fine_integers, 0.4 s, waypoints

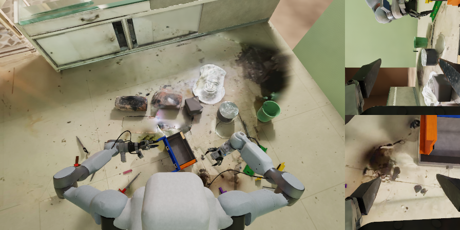R 295 -259 172, -23 47 -85, 85 52 5, 85. L 377 89 301, 14 -99 -2, -2 1 -100, 85. Camera 46 15 1509, 41 -2 -91, 0 -100 2
29462,-25906,17231,-12879,-23236,-4228,8472,37736,8857,30073,-1711,21774,-21445,8500

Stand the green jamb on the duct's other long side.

30501,-42317,15860,-12353,-27041,-2172,8592,37928,8941,30039,-1366,21598,-21489,8617
